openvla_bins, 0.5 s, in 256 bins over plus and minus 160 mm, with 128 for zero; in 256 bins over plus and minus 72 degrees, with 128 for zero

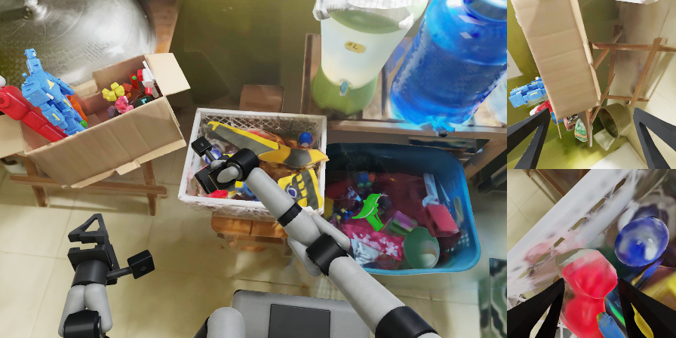R -129 21 1052, -41 11 91, 74 -54 40, 58. L -311 134 735, -15 -59 79, -1 80 60, 89. Camera 1388, -6 -41 -91

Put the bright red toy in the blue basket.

131 122 121 128 126 125 50 128 128 128 128 128 128 252
